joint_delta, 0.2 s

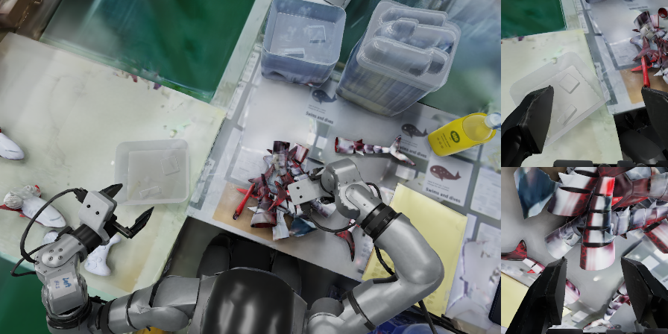R joints -116 -63 103 -11 29 23 69, 276 -123 126, -1 0 -100, 88 48 -1, 50. L joints 39 66 106 -36 -63 86 -59, 161 276 231, 74 -33 -58, -38 -92 4, 80. Camera 149 39 858, 20 2 -98, 19 -98 2

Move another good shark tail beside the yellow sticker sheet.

R486544476478563644469501
